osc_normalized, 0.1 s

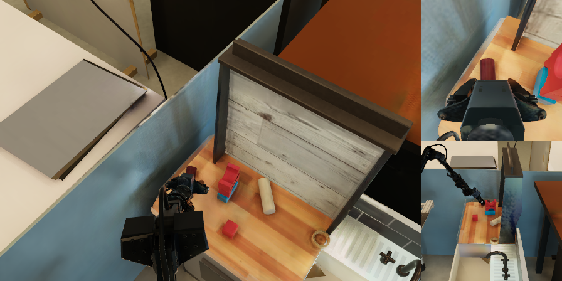R 331 265 42, 59 31 -75, 47 -88 0, 46. Camera 35 -24 843, 44 34 -83, 60 -80 0

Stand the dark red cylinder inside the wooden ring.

[0.002, -0.002, -0.011, 0.000, 0.000, 0.000, -0.62]
